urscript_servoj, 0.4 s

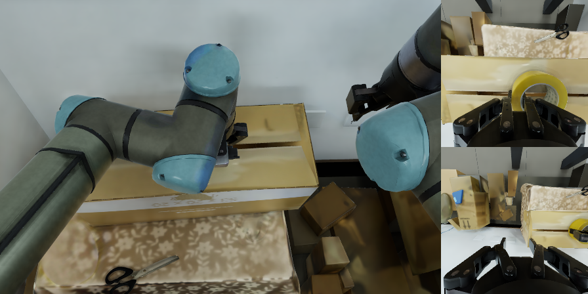R joints -73 -80 -99 -77 85 17, 503 -315 379, 26 0 -97, 0 100 0, 60. L joints -112 -104 -94 -60 95 -20, 546 -30 242, 23 0 -97, 0 100 0, 24. Camera 128 -10 905, 53 -5 -85, -9 -100 0
servoj([-1.2702, -1.3930, -1.7239, -1.3499, 1.4872, 0.3022]) # right
rq_move(81) # right
servoj([-1.9475, -1.8091, -1.6345, -1.0488, 1.6521, -0.3553]) # left
rq_move(185) # left

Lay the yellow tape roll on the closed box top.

rq_move(79) # right
servoj([-1.9475, -1.8079, -1.6308, -1.0524, 1.6523, -0.3553]) # left
rq_move(120) # left
